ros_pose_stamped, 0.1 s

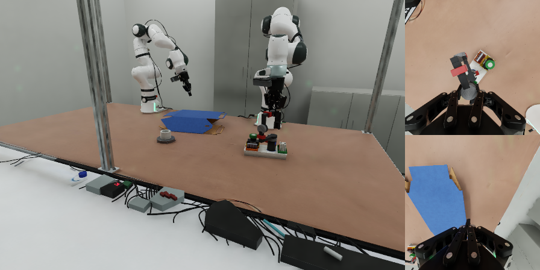R 45 -82 199, -5 34 -94, -99 -17 -1, 0. L 510 633 222, 2 4 -100, -68 -73 -4, 41. Camera 1665 804 487, -85 -41 -32, -43 90 0
right_pose: {position: {x: 0.0448, y: -0.0821, z: 0.1986}, orientation: {x: -0.753, y: 0.635, z: 0.131, w: 0.115}}
right_gripper: {position: 0.0005}
left_pose: {position: {x: 0.5095, y: 0.6325, z: 0.2216}, orientation: {x: -0.930, y: 0.368, z: -0.005, w: 0.021}}
left_gripper: {position: 0.0409}

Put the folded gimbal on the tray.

right_pose: {position: {x: 0.0447, y: -0.0822, z: 0.1987}, orientation: {x: -0.753, y: 0.635, z: 0.131, w: 0.115}}
right_gripper: {position: 0.0001}
left_pose: {position: {x: 0.4992, y: 0.6284, z: 0.2226}, orientation: {x: -0.876, y: 0.482, z: -0.004, w: 0.023}}
left_gripper: {position: 0.0008}
